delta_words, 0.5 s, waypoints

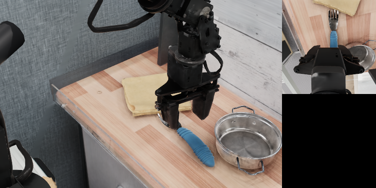R 65 384 449, 0 100 -3, 89 1 46, 37. Camera 450, 0 61 79, 100 0 0

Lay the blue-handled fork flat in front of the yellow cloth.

R right 9 down 45 away 8 tipaway 1 ccw 2 close 1
